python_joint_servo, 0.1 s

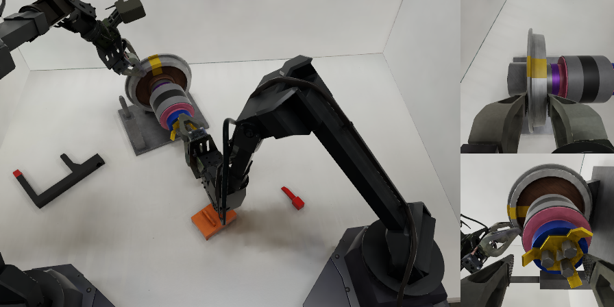R joints 56 45 35 38 -83 83, 365 35 122, 95 32 0, 0 1 -100, 67. L joints -7 31 -12 -31 61 77, 516 125 181, 14 -47 -87, -95 -30 1, 23. Camera -119 -3 715, 56 -8 -83, -15 -99 -1
right.servo_j([0.970, 0.793, 0.616, 0.655, -1.449, 1.457])
right.gripper.move(0.067)
left.servo_j([-0.124, 0.535, -0.205, -0.539, 1.072, 1.343])
left.gripper.move(0.023)

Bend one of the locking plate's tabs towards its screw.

right.gripper.move(0.065)
left.gripper.move(0.001)
